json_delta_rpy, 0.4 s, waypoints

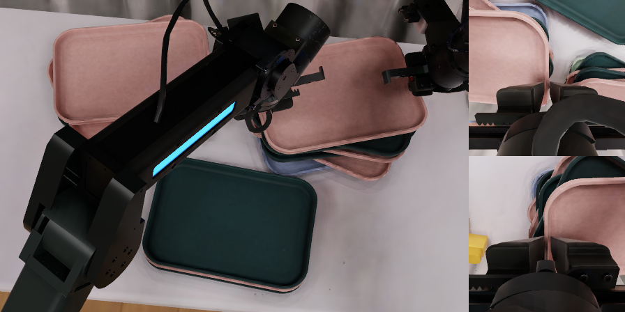R 503 -280 125, 28 17 -95, -22 97 10, 6. L 475 -50 125, 42 0 -91, -23 97 -10, 6. Camera 0 1 898, 44 -2 -90, 1 -100 3

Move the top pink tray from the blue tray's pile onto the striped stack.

{"right": {"position": {"x": -132.3, "y": 91.0, "z": 18.6}, "rotation": {"roll": 0.4, "pitch": -1.8, "yaw": -14.2}, "grip": 0.00}, "left": {"position": {"x": -73.9, "y": 91.1, "z": 17.8}, "rotation": {"roll": 0.9, "pitch": -1.9, "yaw": -14.5}, "grip": 0.00}}
